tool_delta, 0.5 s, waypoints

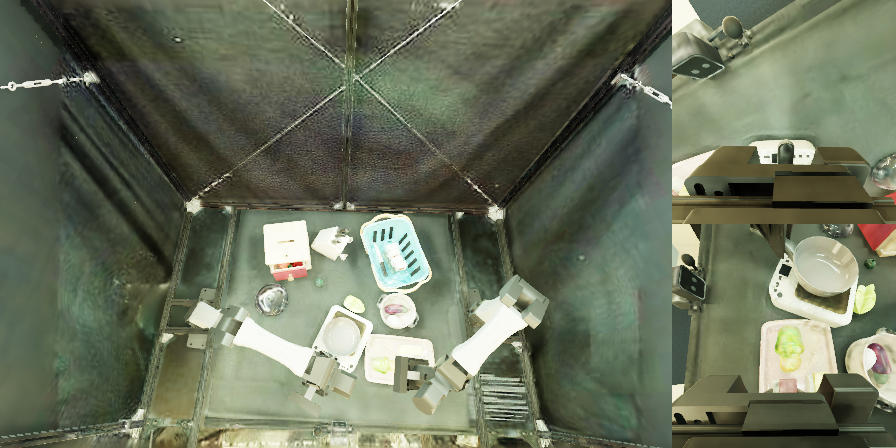R 226 1188 64, -53 83 16, 12 -12 99, 33. L -20 1164 94, -1 100 0, -88 -1 48, 19. Camera 1235, 0 90 43, 100 0 0

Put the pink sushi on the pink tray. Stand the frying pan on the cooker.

R486503510497497497467 L495499511498501499481
